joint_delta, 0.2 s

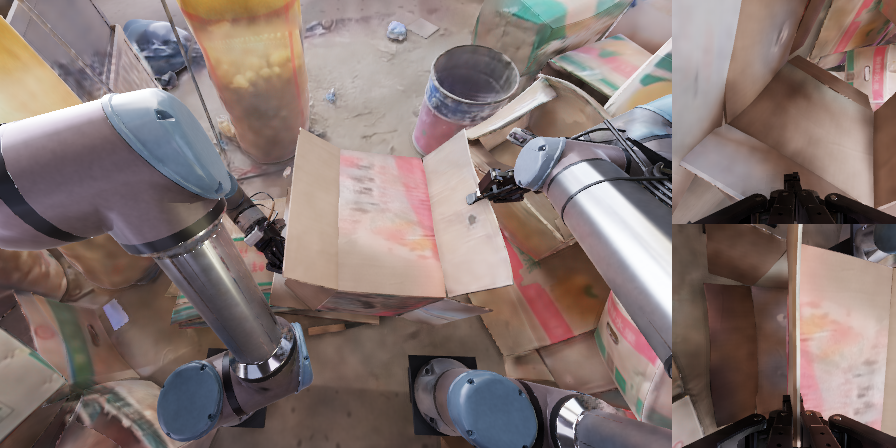R joints -100 -87 -117 -73 127 -10, 409 -297 395, 1 60 -80, 2 80 60, 4. L joints -67 -120 -120 -110 69 224, 258 114 248, -71 -69 -16, 39 -57 73, 0. Camera 82 0 945, 42 3 -91, 3 -100 -1

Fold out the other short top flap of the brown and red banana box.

R500500500500500500496 L526521471508525504499
